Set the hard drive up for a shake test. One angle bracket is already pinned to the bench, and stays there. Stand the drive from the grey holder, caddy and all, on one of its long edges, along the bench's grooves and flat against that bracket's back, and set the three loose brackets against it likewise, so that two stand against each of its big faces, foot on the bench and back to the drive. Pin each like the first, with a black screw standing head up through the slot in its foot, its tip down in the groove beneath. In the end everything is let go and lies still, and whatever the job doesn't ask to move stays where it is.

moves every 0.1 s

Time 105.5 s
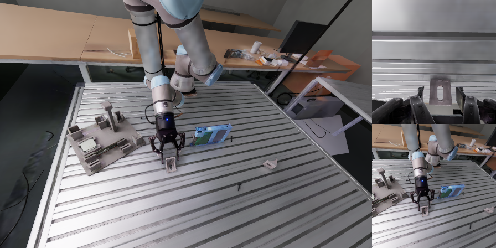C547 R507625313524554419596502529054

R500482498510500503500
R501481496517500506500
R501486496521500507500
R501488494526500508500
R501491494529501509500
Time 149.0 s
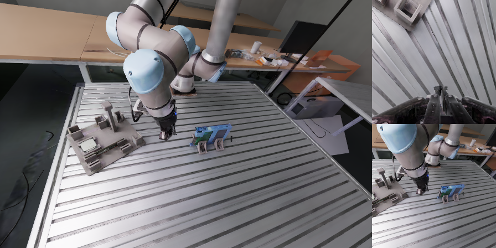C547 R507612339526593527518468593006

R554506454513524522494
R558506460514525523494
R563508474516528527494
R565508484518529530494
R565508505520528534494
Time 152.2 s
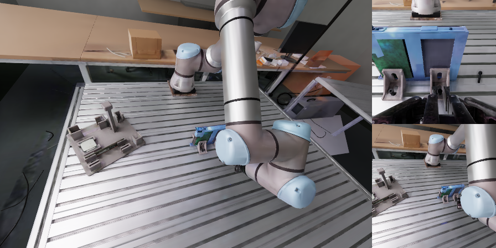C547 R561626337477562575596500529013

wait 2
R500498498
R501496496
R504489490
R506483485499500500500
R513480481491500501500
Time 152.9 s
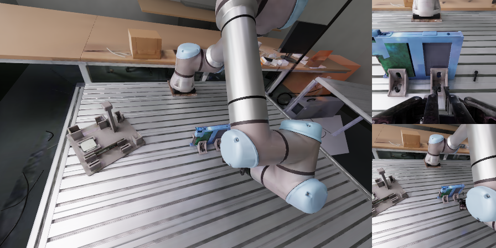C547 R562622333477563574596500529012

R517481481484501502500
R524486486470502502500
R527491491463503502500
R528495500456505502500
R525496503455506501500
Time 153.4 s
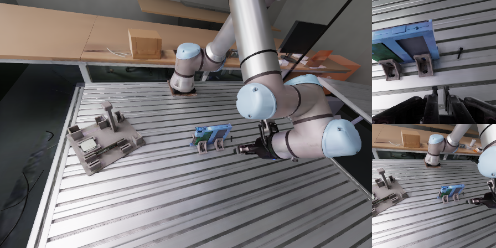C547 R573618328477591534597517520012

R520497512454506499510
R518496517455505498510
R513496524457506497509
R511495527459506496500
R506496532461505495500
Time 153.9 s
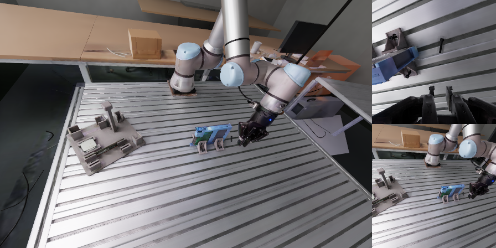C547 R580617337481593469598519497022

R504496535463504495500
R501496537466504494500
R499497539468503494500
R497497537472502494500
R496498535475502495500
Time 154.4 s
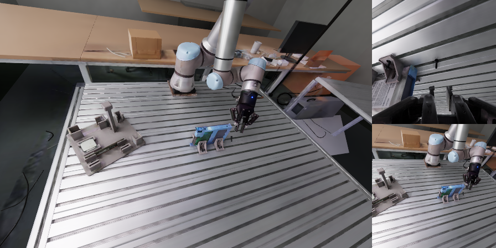C547 R580615354486566427599505485022

R497499525483502496500
R498500518489501498500
R499500508495500499500
R499500504
hold
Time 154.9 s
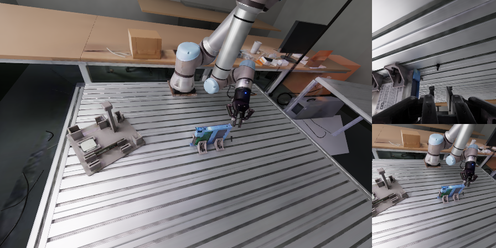C547 R580615360487556418599500484022

hold
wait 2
R499505498
R499510495
R498520492
R499525489
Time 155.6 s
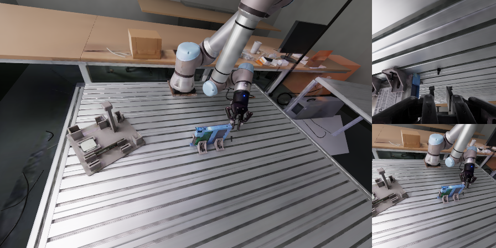C547 R579618358487556418599500484022

R498525490
R499521492
R499514495
R500511496
R500506498
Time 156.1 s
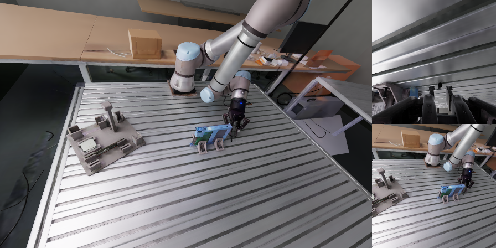C547 R579627355487556418599500484022

R500505498
R500502499
hold
R500500500500501500478
R500501500500501500478
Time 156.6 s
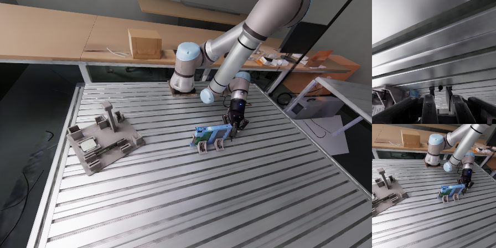C547 R579628355486556418599500483014

R500500500500500500479
R501500500500500500494
R500500500500500500494
R500501500500500500494
hold
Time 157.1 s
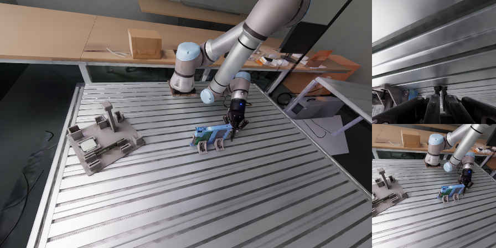C547 R579628354486556418599500484006

hold
hold
hold
R499495500
R499489500500501499494
R498470500501504493494
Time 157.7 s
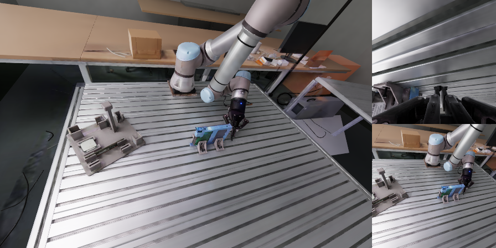C547 R579626355486557419599499483006

R498456500501507487494
R493438499502512477494
R490431498503517470494
R480428498504523462494
R475431498505526458494
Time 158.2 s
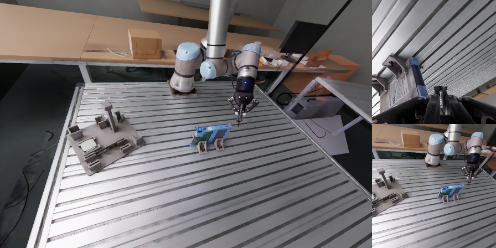C547 R573598354493565425582461458006

R464445498507531455494
R459454497509534453494
R453476497511537453494
R452489497512537454494
R452512497514539456494
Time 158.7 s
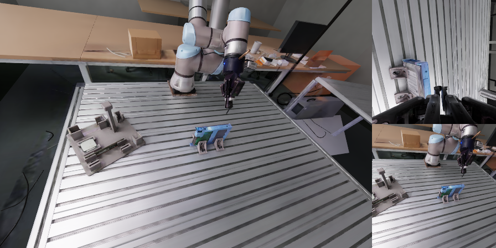C547 R555584353505577436514436425006

R453524497516540457494
R459544497518541460494
R463553497518541462494
R473562499519537467494
R479561499518534471494
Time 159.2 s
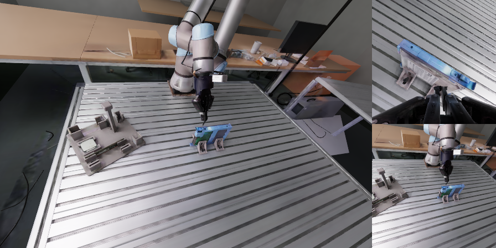C547 R536606352522585452428480433006

R490547500513524480494
R494534500509517487494
R498514499503507495494
R499506499502502498494
hold
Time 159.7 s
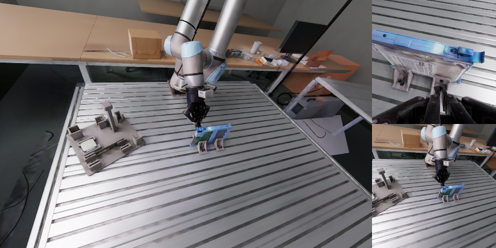C547 R534618352526586457415500448006

hold
hold
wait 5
R500502500
R500505500
R500511501500500499494
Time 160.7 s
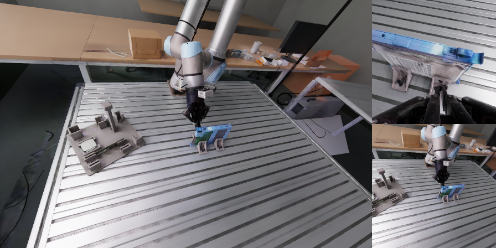C547 R534618352526586456415499447006

R501516502
R501518502
R501517502
R501514502
R501511502
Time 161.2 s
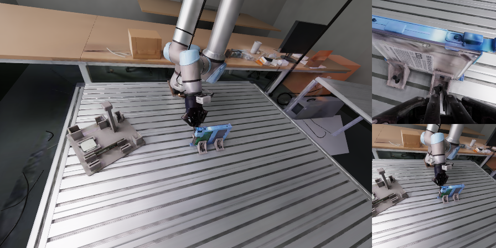C547 R534625352527586456415499447006

R500507502
R500505502
R500503501
R501502501
R501501501500499499514
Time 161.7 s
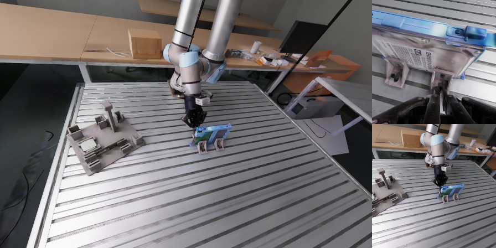C547 R534626352527586456415500447006

R501501501500499499506
R501501501500500499506
hold
hold
hold
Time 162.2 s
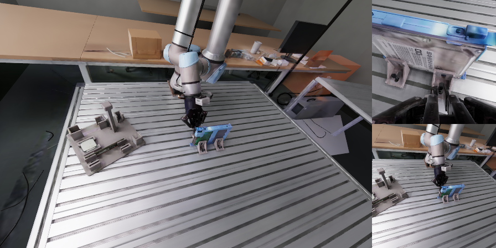C547 R534627352527586456415500447012

hold
R499498501
R498495502
R496486505
R495479507
R494467508
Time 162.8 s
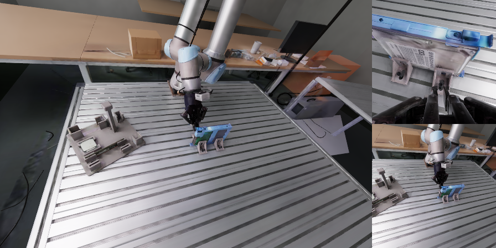C547 R533622355528586457415501447012

R494460508
R495453505
R496451502
R498453500
R499456500
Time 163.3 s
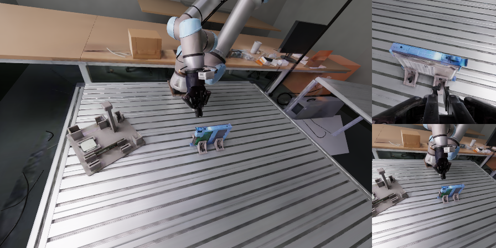C547 R531601357528586457415501447012

R499469499499500501538
R499478499499500501538
R499490499500500500537
R500494499500500500524
R500499499500500500511
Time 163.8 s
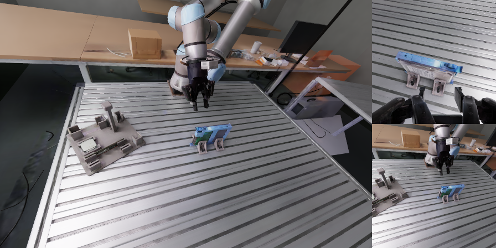C547 R531594357528586457415500447050

hold
hold
hold
hold
hold
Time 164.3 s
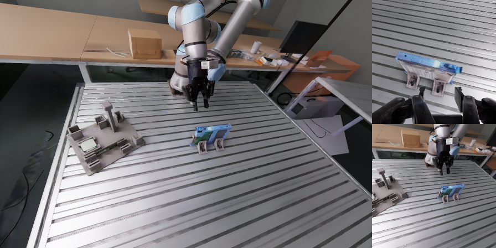C547 R531594357528586456415500447050

hold
hold
hold
hold
hold
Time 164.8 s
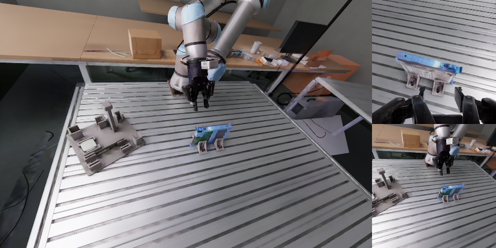C547 R531594357527586456415500447050

hold
hold
hold
hold
hold
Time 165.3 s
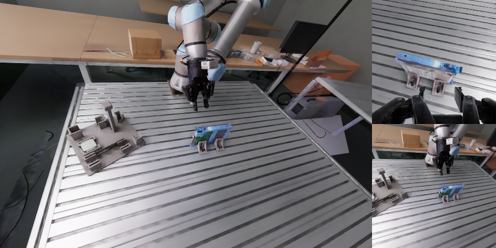C547 R531594357527586456415500447050

done
